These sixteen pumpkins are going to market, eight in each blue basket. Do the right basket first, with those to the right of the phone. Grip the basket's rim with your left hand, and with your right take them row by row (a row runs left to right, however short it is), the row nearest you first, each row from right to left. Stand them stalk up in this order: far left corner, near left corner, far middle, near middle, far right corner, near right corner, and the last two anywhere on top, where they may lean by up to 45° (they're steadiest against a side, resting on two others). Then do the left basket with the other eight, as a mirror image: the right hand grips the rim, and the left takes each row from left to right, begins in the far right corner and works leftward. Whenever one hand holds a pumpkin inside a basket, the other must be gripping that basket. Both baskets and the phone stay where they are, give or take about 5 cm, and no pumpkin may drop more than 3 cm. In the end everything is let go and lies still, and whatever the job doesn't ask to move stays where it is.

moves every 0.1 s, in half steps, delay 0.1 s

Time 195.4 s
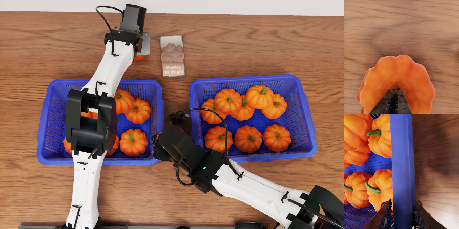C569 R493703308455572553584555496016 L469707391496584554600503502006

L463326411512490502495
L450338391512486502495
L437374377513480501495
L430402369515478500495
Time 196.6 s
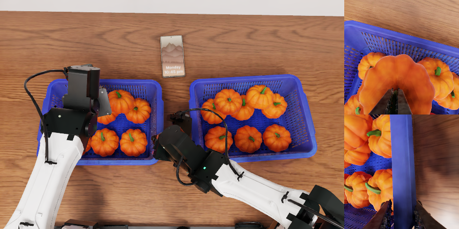C569 R493703308455572553584555496016 L444678323482580558596502526006

L469550394
L473552409502502499495
L486536445
L495520474
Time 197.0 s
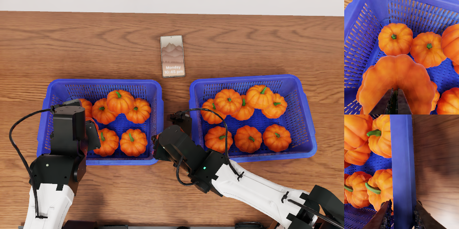C569 R493703308455572553584555496016 L438685307481579558596502529006

L501520493497504499495
L502528495493504499495
L500528494493504499495
L501522493495504498495
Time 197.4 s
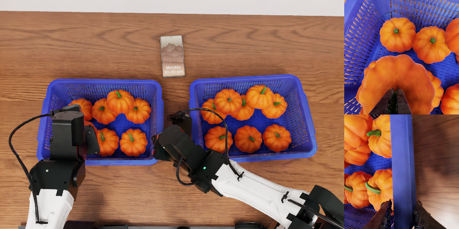C569 R493703308455572553584555496016 L438686307481580557596503528006

L501516493
L502514495
L500514496
L500514494
L500514494
L501512493
L501512493
L501512493
L501512493
L501512493
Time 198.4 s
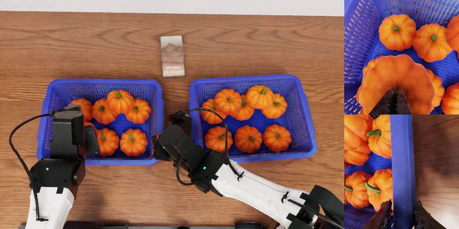C569 R493703308455572553584555496016 L438688307482581556596502528006

L500508496
hold
hold
hold
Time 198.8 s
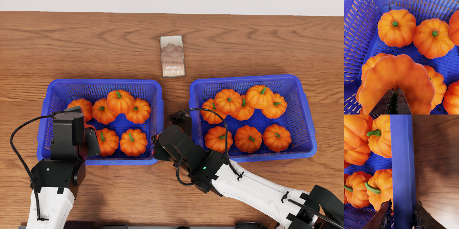C569 R493703308455572553584555496016 L438689306482582555596503527006

R500498500 L510514504
L521528509503498501495
R498496501 L517534504
R498496501 L508534499
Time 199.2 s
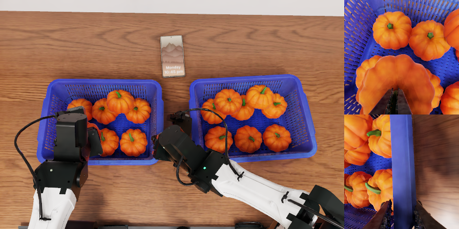C569 R493703308455572553584555496016 L441692308484580557597501525006

R499494503 L499520498497494503531
R499494503 L499512498497496503531
R499494503 L500450494503496503519
R499494503 L502394488508496503500
